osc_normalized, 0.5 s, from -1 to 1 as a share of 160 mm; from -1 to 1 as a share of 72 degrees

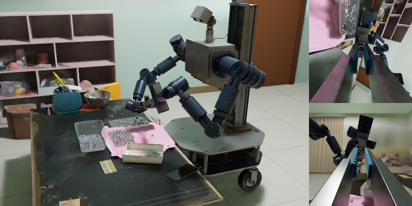R 361 6 208, 4 88 47, 100 -4 0, 12. L 362 34 219, -4 -88 -47, 19 -47 86, 9. Camera 958 1674 848, -33 -88 -34, -94 35 0

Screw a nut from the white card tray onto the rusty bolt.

[-0.009, 0.003, 0.007, 0.002, 0.002, 0.003, 1.00, 0.003, -0.022, -0.011, 0.000, 0.000, 0.000, 1.00]
